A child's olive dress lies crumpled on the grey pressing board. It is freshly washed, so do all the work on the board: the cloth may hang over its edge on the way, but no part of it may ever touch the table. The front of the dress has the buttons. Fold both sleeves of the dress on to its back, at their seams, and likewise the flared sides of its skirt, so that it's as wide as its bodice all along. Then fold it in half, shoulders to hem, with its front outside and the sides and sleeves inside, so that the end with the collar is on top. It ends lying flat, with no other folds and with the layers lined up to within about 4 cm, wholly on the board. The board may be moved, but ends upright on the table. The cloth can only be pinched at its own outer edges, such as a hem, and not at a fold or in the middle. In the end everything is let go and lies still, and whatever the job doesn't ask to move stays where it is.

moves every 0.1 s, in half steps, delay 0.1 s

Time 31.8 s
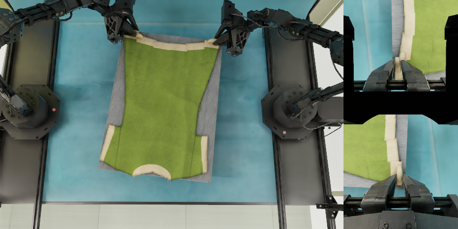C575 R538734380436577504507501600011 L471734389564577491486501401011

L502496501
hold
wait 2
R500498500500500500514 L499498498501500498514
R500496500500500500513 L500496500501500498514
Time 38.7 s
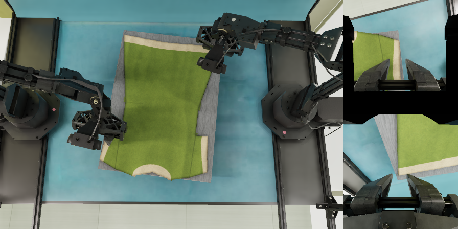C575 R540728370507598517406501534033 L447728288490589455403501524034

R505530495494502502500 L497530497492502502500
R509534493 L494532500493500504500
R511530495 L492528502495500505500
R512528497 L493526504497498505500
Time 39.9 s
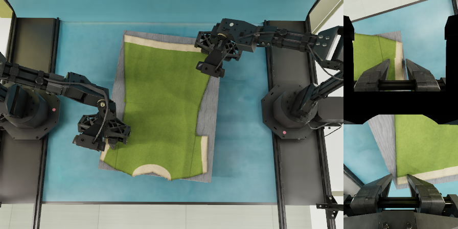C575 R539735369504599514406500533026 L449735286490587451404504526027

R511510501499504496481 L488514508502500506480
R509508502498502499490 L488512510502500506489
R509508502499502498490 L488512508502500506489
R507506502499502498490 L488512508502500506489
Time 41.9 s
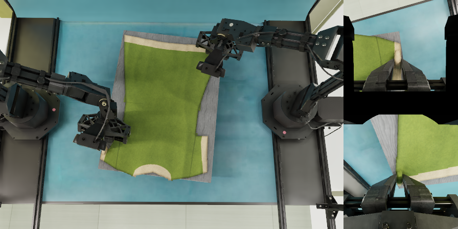C575 R542732370513598518406507534011 L447732287482585450403495525012

R454428498515484463500 L533434499496494538500
R444444501508486462500 L541452497499496540500
R442454502504486462500 L547460497501496539500
R443466503501486460500 L548470495503496539500
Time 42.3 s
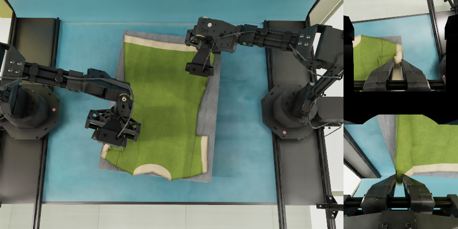C575 R535724370532592523408525529011 L453724286466579449406473522012

R440474502499486459500 L548478495503496539500
R442484502495488460500 L546484495502498537500
R446488499495488460500 L544484494502498537500
R452496499496488462500 L542490493502498537500
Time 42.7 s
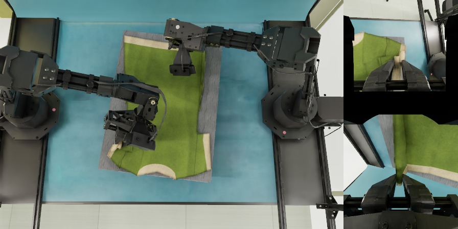C575 R526723372557579523418553521011 L462722286446568450417446517012

R457504495493490460500 L538496494502498537500
R469498494495492476514 L531504493502500537500
R479486491500496492511 L528510494502500537500
R483476492502496508518 L519500495500502523514
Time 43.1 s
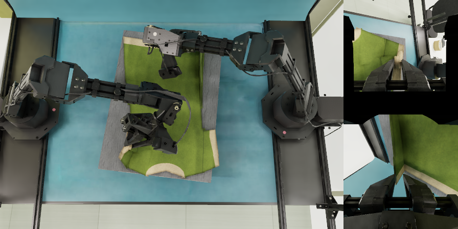C575 R521725373570568523429568517022 L468726285431554451434426513012

R483474490504496515512 L512488497498502507510
R480464489505496526506 L509478495496502493517
R480446487506496536500 L509478495496500485512
R484434488508496543500 L511466495494500472507
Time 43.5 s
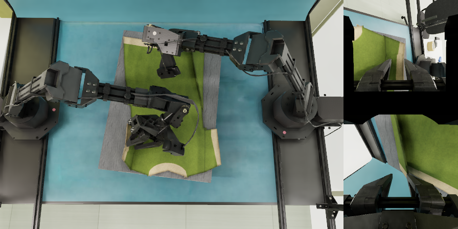C575 R520725373565572523424563517033 L469727285429551451436424513030

R487430489507496548500 L512454497492502465500
R516442477505496548500 L508440498493502458500
R547454466501498548500 L501436498492502457500
R547466468500498537500 L499444498492502465500
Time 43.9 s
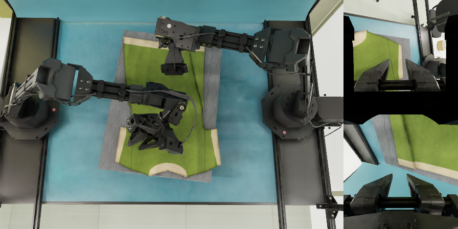C575 R522718370543587526410539518033 L472722284441563450422439515033

R544474457498498538500 L475456507496502464500
R544480442495500543500 L451468518499500459500
R527478455497500534500 L458470514499500467500
R515484444491498521500 L467476522500498471500
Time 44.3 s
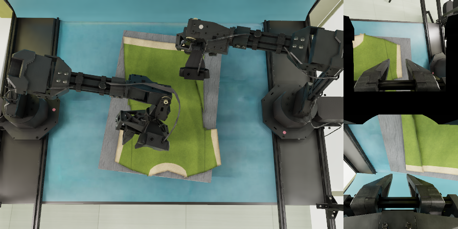C575 R530716363524594524404520518033 L467718285454573450412455517034

R509490427483496513500 L469482529500500471500
R508490409478494512500 L467480536499500467500
R502488431484494511500 L476480525499498475500
R502490431486496510500 L479484531503498481500
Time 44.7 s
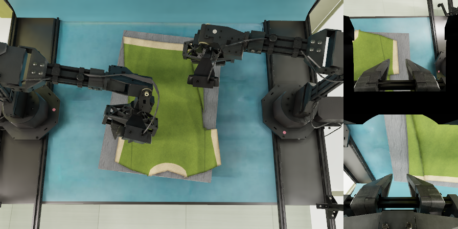C575 R532717353520597515403518516033 L463718289463579450407467517034

R501492423484496511500 L478488539507498479500
R501492408482496511500 L478488548510498476500
R499490428486494510500 L484486538507498481500
R499492428486494508500 L485490550511498487500
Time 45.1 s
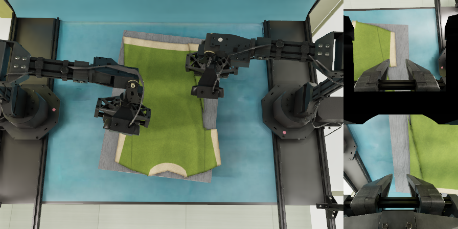C575 R533717340516599505402515513033 L460718297474585454404478515034

R498494419484496509500 L483494565516498489500
R499496407482496509500 L483494581520496488500
R499494428486496508500 L488492561514496492500
R497494428486496510500 L490494561512496492500
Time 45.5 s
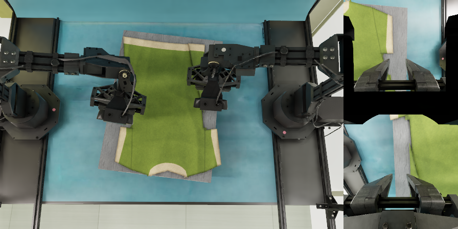C575 R533718328513599495402514510033 L458718308479590463402481511034

R496496420482496511500 L488496570514498492500
R496500405478496510500 L488498582516496491500
R498498426484496509500 L491496563512496492500
R497500428484496509500 L492496560513498494500
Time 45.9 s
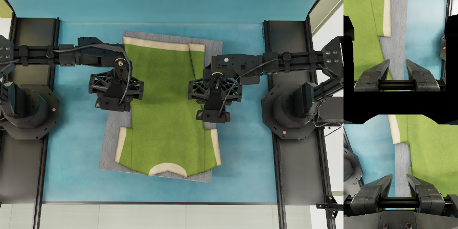C575 R533720316510598486401511509033 L457719320482594470402484507034

R494500421482496509500 L492498569515498494500
R493504408478496510500 L492498581516496491500
R496500426484496509500 L493496564512496492500
R494504427484496509500 L492498562513498494500
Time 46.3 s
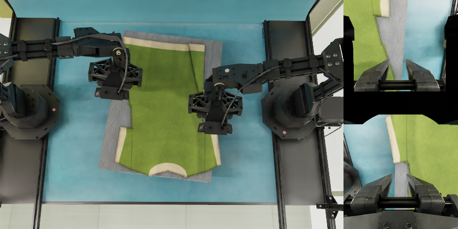C575 R532722304506597476401508506033 L457720332485596478401486504034

R492508419482496509500 L496500568517498493500
R491512407477496508500 L496502582519496493500
R492508427483496507500 L497500563514498492500
R493512429483498505500 L499502563514498492500
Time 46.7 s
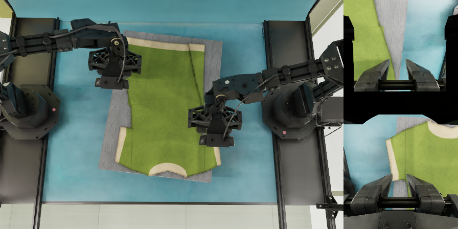C575 R530725292503594466400504505033 L457721344489599487401489502034

R489516422481498505500 L500506568517498493500
R489520410479496508500 L500510581519496493500
R492512427483494507500 L499508563515496496500
R498502455491496505500 L501510562515496496500
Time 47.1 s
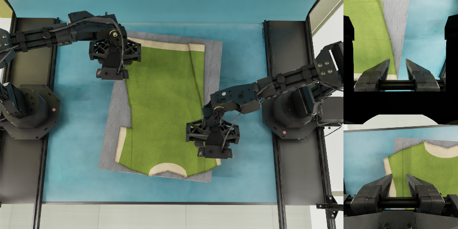C575 R528728281500590457400502504033 L457722355493600497400493499034

R500496479494498502500 L503514570517498493500
R501494487 L504514580519496493500
R501494487 L501508564515496494500
R501494489 L502508553513498496500
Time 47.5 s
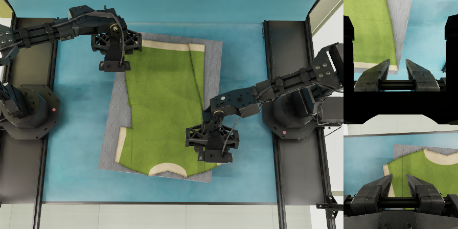C575 R528729280500590456400502504033 L458725365495600505400496497034

R501494489 L505506546512500497500
R499492490 L504504545511498495500
R500494492 L505500540509498495500
R500494494 L506496536509498495500
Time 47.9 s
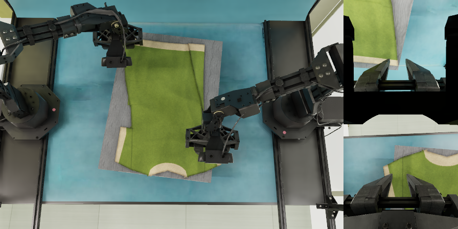C575 R528729279500589455400502503033 L458728373496599511400497496034

R497494497 L504496530507500496500
R498494499 L505494526507500494500
R498494499 L503494526507498496500
R498496499 L503496526507498496500
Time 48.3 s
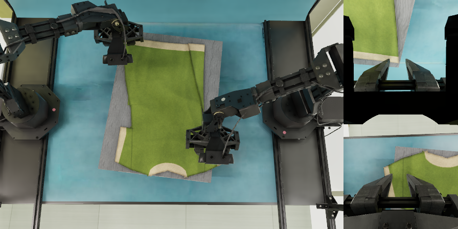C575 R528729278500589455400502503033 L459728376498599514400498496034

R498496499 L503494526507498496500
L503492520505498496500
L502490514
L501490510
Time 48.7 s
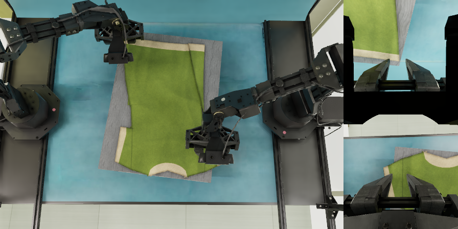C575 R528728278500589455400502503033 L459729378498599516400499496034

L503488510
L503488510
L502490508
L499494504
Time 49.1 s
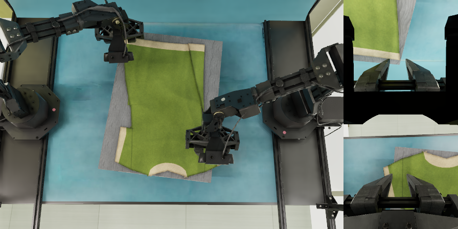C575 R528728278500589455400502503033 L459729379498599517400499495034

L499496502
L500496500
hold
hold
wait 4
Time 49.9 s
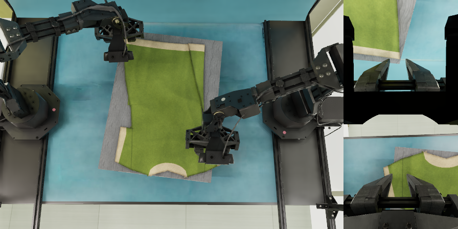C575 R528728278500589455400501503033 L459728379499599517400500495034

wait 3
R515500508498494501500
R530500519494488502500
R548502532491482498500
R553506539491482496500
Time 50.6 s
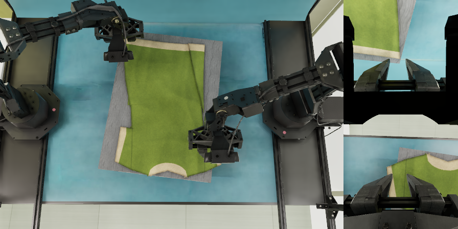C575 R532727280502588452400499494033 L459728379499599517400500495034

R547506535492486494500
R529520521495494495500 L499514498500496500500
R515530510 L499524496500492500500
R508536506 L498530492498490501500
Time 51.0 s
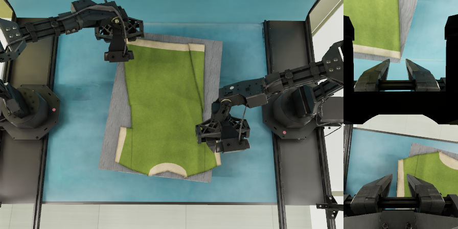C575 R537728283505586449401499487033 L460728380500598518400501492034

R506536507500502494500 L495536489499492502500
R506534507500502494500 L494538487497494505500
R506532507500504494500 L495538489497496505500
R504530507500504494500 L495536489497498505500
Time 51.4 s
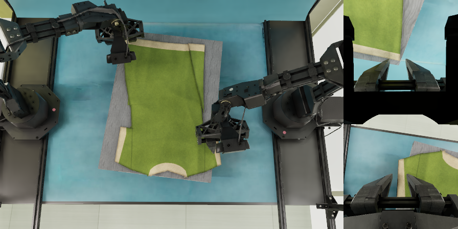C575 R537731283505586449401498487033 L460731380500598518401503487034

R504532507500502494500 L497536488497500505500
R506532507500502494500 L497536488497502505500
R506526507500502494500 L497530488495502505500
R506520507500502494500 L495524489495502505500
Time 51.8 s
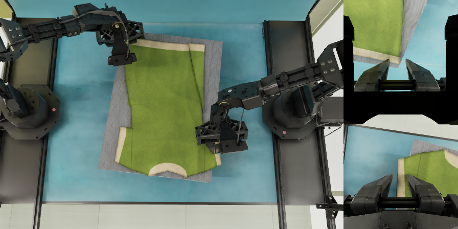C575 R537734283505586449401498487033 L460734380500598519401503486034

R508516506500502494500 L495522489495502505500
R506516507502502493466 L497520488497502505467
R506516507502502493466 L497520488497502505467
R506516507500502494481 L497520488497502505481
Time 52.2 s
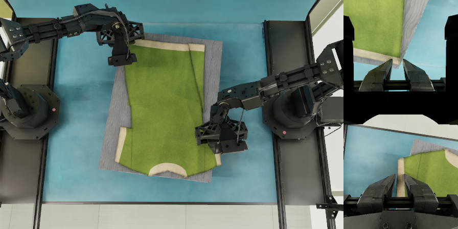C575 R537734283505586449401498487015 L460734380500598518401503486016

R506512507501502496489 L498514492497502505489
R505508505501502496489 L498508494499500502489
R504508505501502498489 L498506494499500502489
R504508505 L499506496
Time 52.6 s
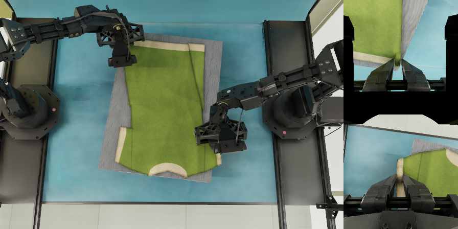C575 R537735283506586449401499488012 L459736379499598518401501487012

R504508505 L499506496
R504506501 L501504496
R504504499 L499506496
R504504499 L499506496
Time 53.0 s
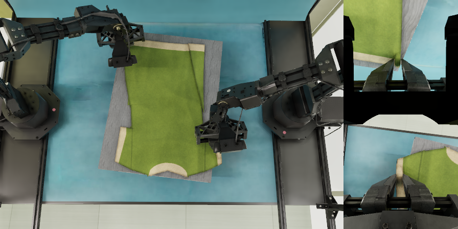C575 R537735284506586449401500488012 L459736379499598518401501487012

R502504499 L501504496
L501504496
L499506496
L499506496
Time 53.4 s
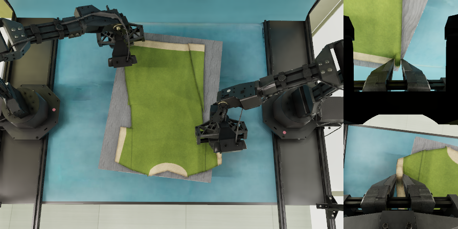C575 R538736284506586449401500488012 L459736379499598518401501487012

L499504496
L499506496
L499504496
L499504496
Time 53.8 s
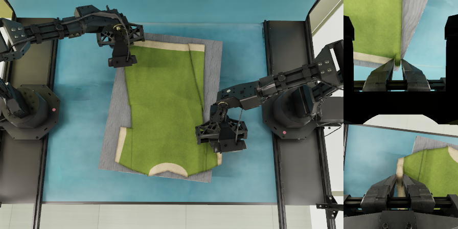C575 R538736284507586449401501488012 L459736379499598518401501487012

L499506496
R498474499496500485507 L499504496
R494452500493502469500 L499506496
R485442500493502458500 L499504496
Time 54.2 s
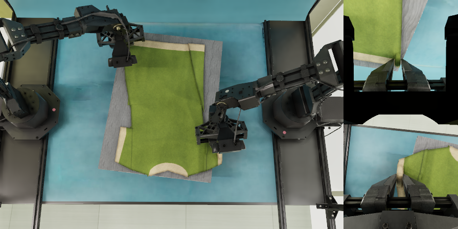C575 R539735284512585449401507488012 L459736379499598518401501487012

R479444500493502458500 L499506496
R477454498494502456500 L499504496
R475460499494502456500 L499504496
R472462497494500458500 L499504496
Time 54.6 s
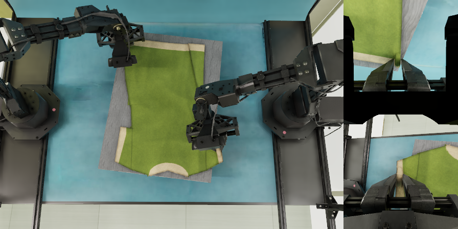C575 R536728284537576446408539491012 L459736379499598518401501487012

R468462498494500458500 L499504496
R468468497494500458500 L499504496
R466472497494500458500 L499504496
R464476498494500458500 L499504496
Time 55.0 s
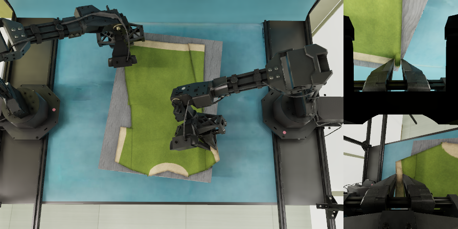C575 R532725284555563445421561492012 L459736379499598518401501487012

R464476498496502462500 L499504496
R475478499495500476500 L499504496
R477480498494500487500 L499504496
R477482498495502491500 L499504496
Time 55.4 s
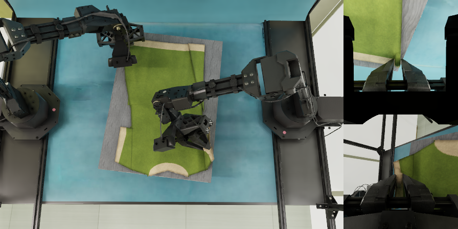C575 R527725284568548444438578493012 L459736379499598518401501487012

R479484498495502491500 L501504498
R479484500495502491500 L499504496
R479484500496500493500 L499506496
R479484500496500493500 L501504498
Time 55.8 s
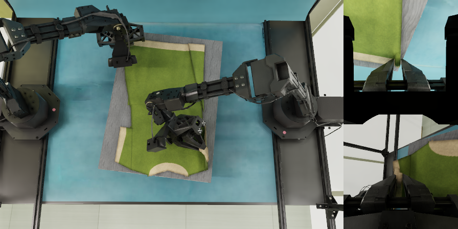C575 R524726284571542443446584494012 L459736379499598518401501487012

R484484500496500495500 L499504496
R488484501 L499506496
R492486502 L501504498
R494486502 L499504496
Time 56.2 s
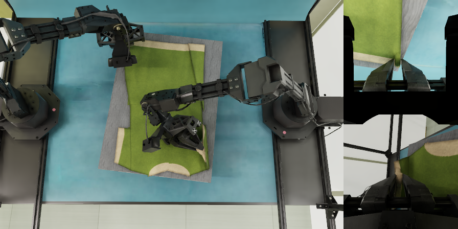C575 R522725284573538443449586493012 L459736379499598518401501487012

R494488502 L499506496
R494488502 L501504498
R494486502 L499504496
R496488501 L499506496
